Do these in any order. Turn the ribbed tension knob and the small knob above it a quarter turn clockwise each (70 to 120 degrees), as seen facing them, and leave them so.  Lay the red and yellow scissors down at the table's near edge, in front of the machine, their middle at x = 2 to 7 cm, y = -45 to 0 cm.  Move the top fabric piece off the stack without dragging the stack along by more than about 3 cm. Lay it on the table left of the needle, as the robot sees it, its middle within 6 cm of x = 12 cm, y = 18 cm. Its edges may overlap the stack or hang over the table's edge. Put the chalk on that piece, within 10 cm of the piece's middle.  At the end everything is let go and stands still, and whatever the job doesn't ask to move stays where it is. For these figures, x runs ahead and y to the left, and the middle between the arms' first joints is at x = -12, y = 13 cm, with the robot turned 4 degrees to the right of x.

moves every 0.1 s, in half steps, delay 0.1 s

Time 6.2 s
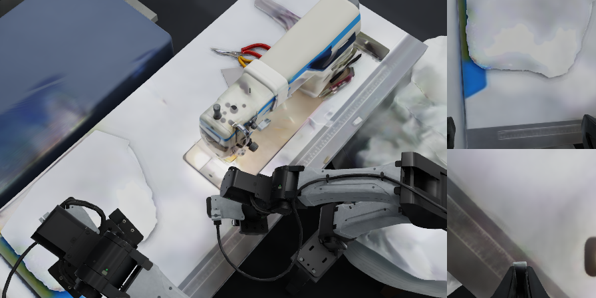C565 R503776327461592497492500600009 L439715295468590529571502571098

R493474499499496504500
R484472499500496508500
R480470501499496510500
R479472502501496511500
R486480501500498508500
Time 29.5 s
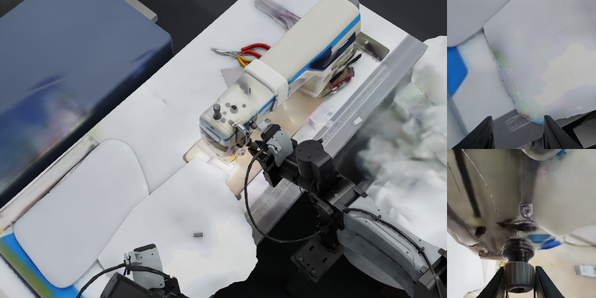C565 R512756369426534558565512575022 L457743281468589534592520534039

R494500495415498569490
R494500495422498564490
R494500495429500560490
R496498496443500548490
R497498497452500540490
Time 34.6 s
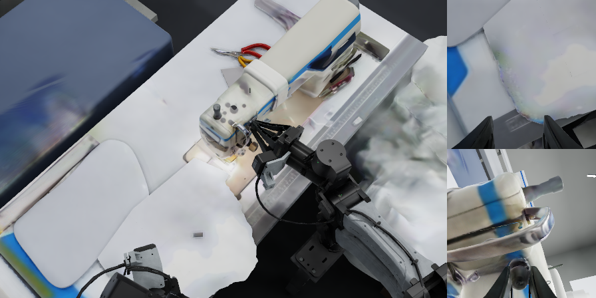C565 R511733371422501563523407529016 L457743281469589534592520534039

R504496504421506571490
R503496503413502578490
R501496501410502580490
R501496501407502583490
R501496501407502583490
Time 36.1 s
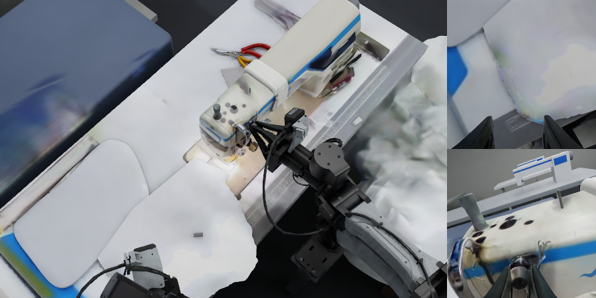C565 R512733372425498566563530572015 L457743281469589534592520534039

R501496501
R501496501
hold
R501496501
R501496501
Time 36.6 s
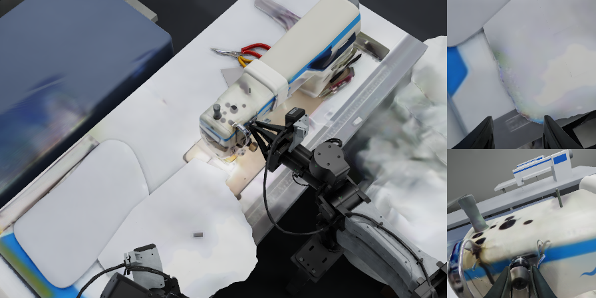C565 R512733372425498566562532571015 L457743281469589534592520534039

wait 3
R501496501503502500514
R500496500501500499508
R501496501501500499505
hold
hold
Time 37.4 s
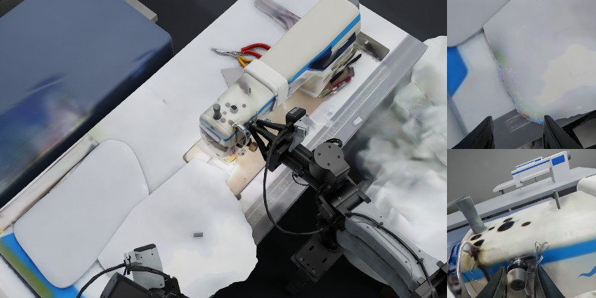C565 R512733372426497567563532571023 L457743281469589534592520534039

R497498497
R497498497
R508496488
R520496481
R527492473
R527492468
R512474460488490484500
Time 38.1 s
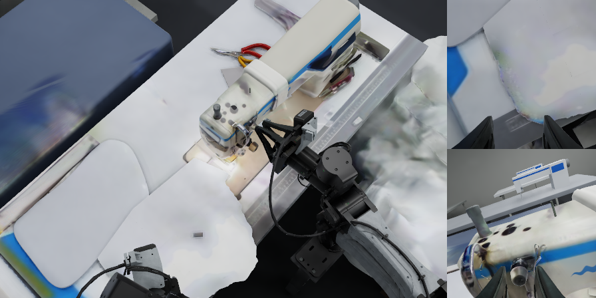C565 R517728369427492568563530572023 L457743281469589534592520534039

R502462453480486471500
R486434474475482456500
R476430497472480445500
R460468556470488421509
R455500594473496405509
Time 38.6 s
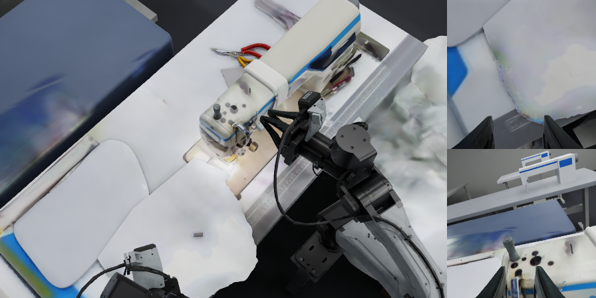C565 R515708366423509563563524574024 L457743281469589534592520534039

R459526625480502400512
R465532639486504400507
R478542643491506400511
R482546641493506398508
R486564634489508411505
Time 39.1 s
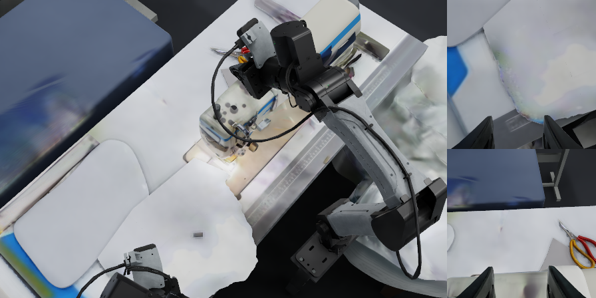C565 R501707400446560559569491572045 L457743281469589534592520534039

R492588631481512423500
R503620619473516432500
R505634610470518440500
R519642601469518445500
R533646595469520448500
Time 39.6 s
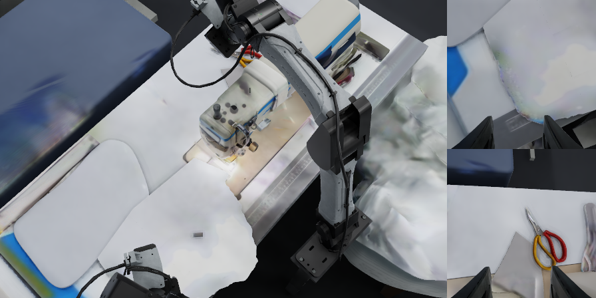C565 R494726428477581554567473569046 L457743281469589534592520534039

R550640581473504459500
R563638568473488470500
R575630552472474480500
R572624552474468487500
R563630550474462493500
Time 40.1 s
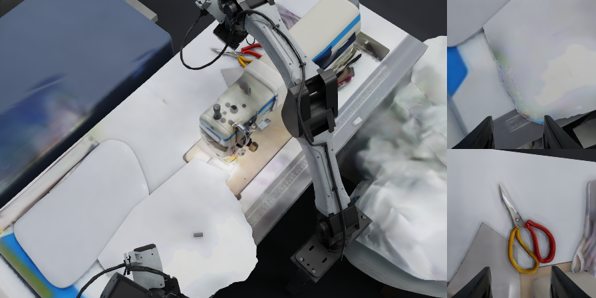C565 R507748445491590543561471573046 L457743281469589534592520534039

R556640546473458494500
R541624535476462497500
R530600527480466501500
R510560509487476502500
R497532497490482502500
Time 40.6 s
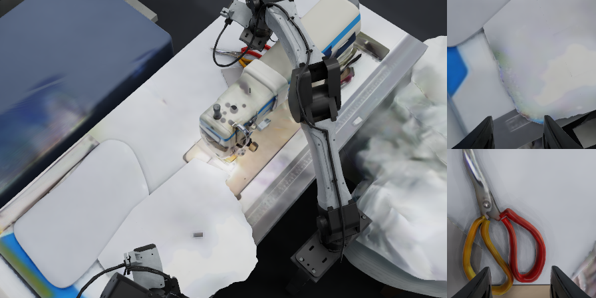C565 R519769455488594531548478585046 L457743281469589534592520534039

R487520488492488503500
R488520486490492502500
R492530482489494501500
R492530482487494499500
R495530482487496499500
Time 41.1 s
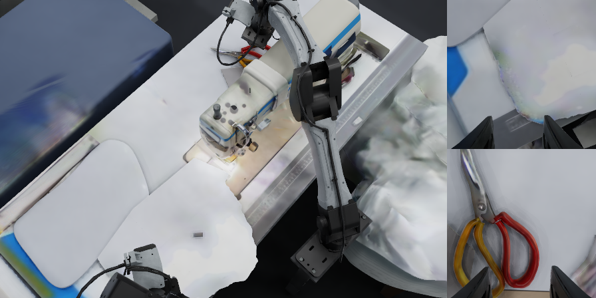C565 R518767455485594532544478587046 L457743281469589534592520534039

R496526483490498499500
R498514487493498499500
R498502493
R500500494
hold
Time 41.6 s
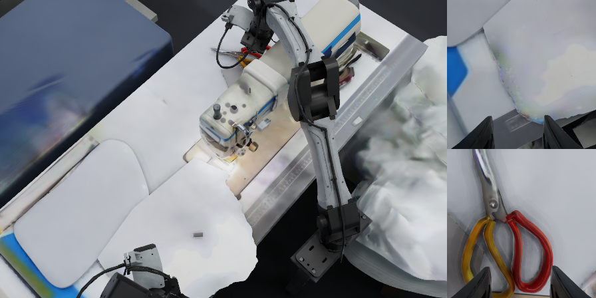C565 R518771453485595527543482588046 L457743281469589534592520534039

hold
hold
R510520495495494493500
R521542489490486488500
R525560488485484487500
R528568487482486487500
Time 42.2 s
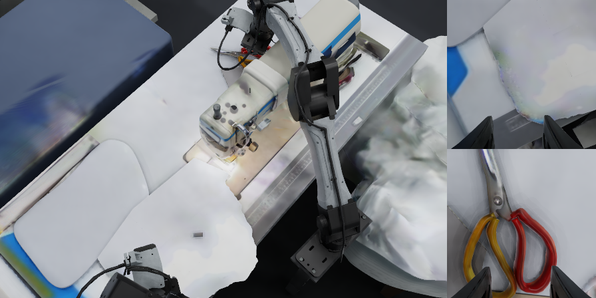C565 R518773452486596524539483590046 L457743281469589534592520534039

R522560493484492494500
R517544499489496498500
R514526505492498503500
R513516506495500506500
R511514502496500507500
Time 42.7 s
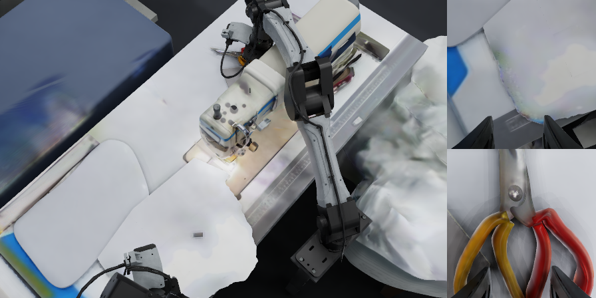C565 R519785451488598515533490594046 L457743281469589534592519534039

R511518497
R510516495
R510514495
R511514497496502499466
R511514497497502497466
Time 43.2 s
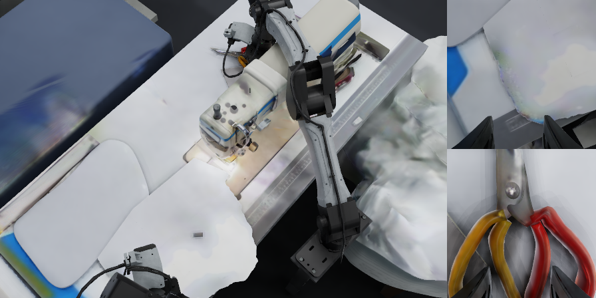C565 R519785451485598514533492594040 L457743281469589534592519534039

R511512497497502497478
R511512497497502497478
R511514497497502497478
R508500497500502494490
R508486497501502490490
R506462500508502491490
R503438506515502492490
R499412513521502498490
